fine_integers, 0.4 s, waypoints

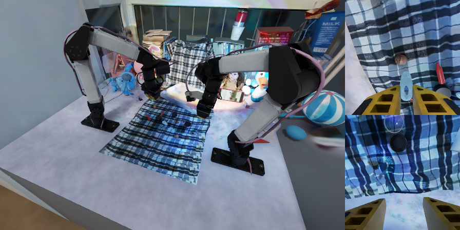R 145 -165 90, 1 14 -99, 100 -9 0, 43. L 201 118 81, 17 1 -99, -23 -97 -5, 12. Camera -417 -215 532, 73 26 -63, 33 -94 -1
14535,-16535,8961,-22409,-20551,-1564,4327,20109,11830,8144,-30775,3685,-2565,1215

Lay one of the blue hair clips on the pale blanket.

14424,-10972,6067,-22203,-20117,-2154,4350,21044,23836,8458,-29248,13194,-2956,0
